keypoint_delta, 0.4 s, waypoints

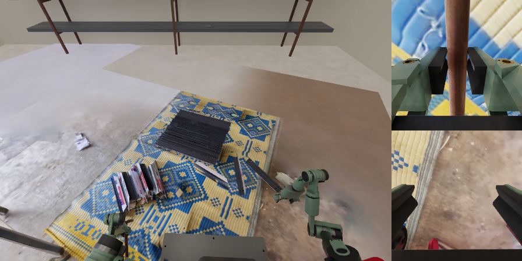R 551 1110 435, 0 100 1, 100 0 -6, 75. L -514 1387 318, 1 100 0, 95 -1 30, 20. Camera 1418, -1 72 70, 100 1 0

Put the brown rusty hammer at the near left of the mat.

R500500500500500499500501500 L500510500514501504486501495
